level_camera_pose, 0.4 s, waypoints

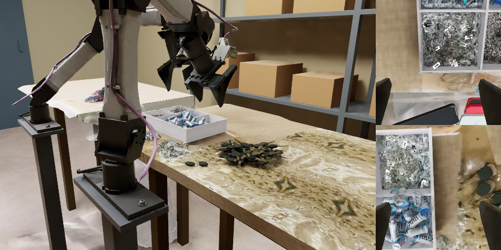R 68 188 886, 45 81 38, 63 1 -78, 86. L -32 186 1098, 26 89 -38, -77 -5 -63, 86. Camera 310, 0 29 96, 100 0 0
R517547471545581538563501422086 L492546525526589462423495437086

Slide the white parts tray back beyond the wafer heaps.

R515540468546580540563503422087 L489538524529588463422499437087
